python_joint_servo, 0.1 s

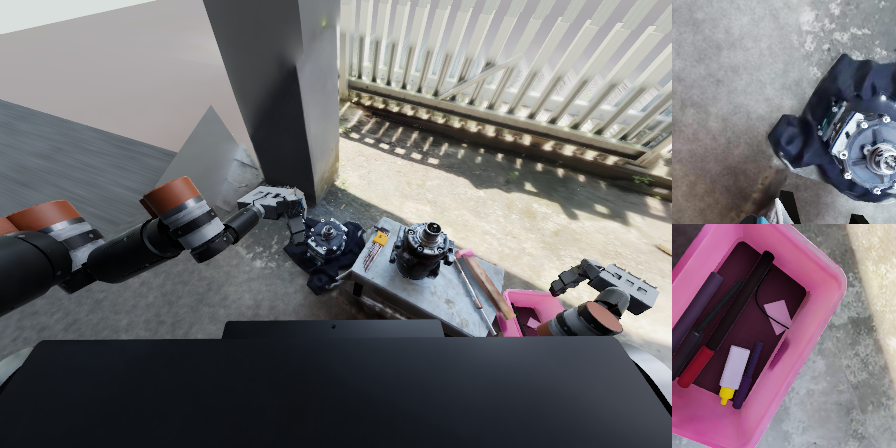R joints 92 -75 80 83 -60 -70 -97, 382 -745 256, -15 14 -98, 11 99 12, 139, tips -103 -35 149, -161 -197 129, -134 -218 126, -104 -235 124. L joints -144 -84 -26 100 3 -78 118, 520 116 399, -32 -3 -95, 90 31 -31, 110, tips -103 46 145, -138 176 141, -109 192 140, -76 202 139. Torso joints 10. Base. Camera 129 -2 947, 61 -1 -79, -1 -100 0
right.servo_j([1.613, -1.315, 1.398, 1.441, -1.043, -1.220, -1.687])
right.gripper.move(0.139)
right.move_thumb(-0.103, -0.035, 0.149)
right.move_index(-0.161, -0.197, 0.129)
right.move_middle(-0.134, -0.218, 0.126)
right.move_ring(-0.104, -0.235, 0.124)
left.servo_j([-2.512, -1.472, -0.450, 1.743, 0.046, -1.367, 2.056])
left.gripper.move(0.110)
left.move_thumb(-0.103, 0.046, 0.145)
left.move_index(-0.138, 0.176, 0.141)
left.move_middle(-0.109, 0.192, 0.140)
left.move_ring(-0.076, 0.202, 0.139)
torso.move(0.010)
base.move(0.000, 0.000, 0.000)

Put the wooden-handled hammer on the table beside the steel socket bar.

finish()
